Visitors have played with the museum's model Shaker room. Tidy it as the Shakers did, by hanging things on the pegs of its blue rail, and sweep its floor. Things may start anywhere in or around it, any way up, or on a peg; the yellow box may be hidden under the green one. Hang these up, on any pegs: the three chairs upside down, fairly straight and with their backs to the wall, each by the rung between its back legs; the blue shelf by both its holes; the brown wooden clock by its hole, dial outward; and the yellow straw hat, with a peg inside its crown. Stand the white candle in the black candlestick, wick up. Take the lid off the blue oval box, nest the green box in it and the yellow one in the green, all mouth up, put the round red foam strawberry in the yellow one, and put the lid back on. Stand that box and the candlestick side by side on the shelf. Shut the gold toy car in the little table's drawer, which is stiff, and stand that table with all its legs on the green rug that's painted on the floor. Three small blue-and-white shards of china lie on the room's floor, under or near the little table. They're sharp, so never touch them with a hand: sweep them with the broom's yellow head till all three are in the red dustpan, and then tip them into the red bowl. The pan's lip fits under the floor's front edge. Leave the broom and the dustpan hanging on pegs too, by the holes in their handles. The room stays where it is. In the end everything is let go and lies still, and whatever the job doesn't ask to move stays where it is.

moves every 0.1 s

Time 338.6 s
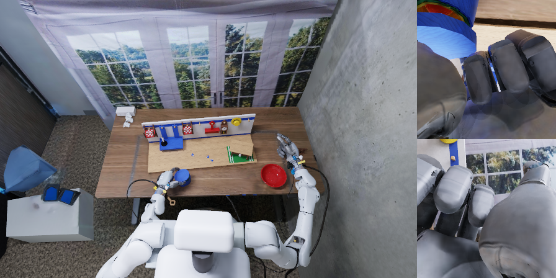C557 R602767430420477556470434431059e601779284 L460827395551583525453502588077e401778262

L500509499
L500509500
L500507500
L501506501
L502506501499499500490
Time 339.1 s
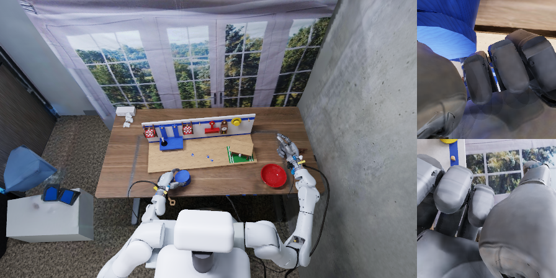C557 R602767430420477556470434431059e601779284 L460830395551583525453503588077e402779262

L503504502499499501490
L505502502
L505501502499500502490
L503502501498500503490
L502503500497500504490
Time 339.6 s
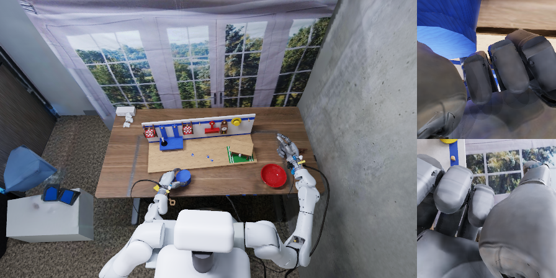C557 R602767430420477556470434431059e601779284 L461831396547585524452502588077e403780265

L501504500496500506490
L502505499496500506490
L502505499496500506490
L501507498496500505490
L501509498497500503490
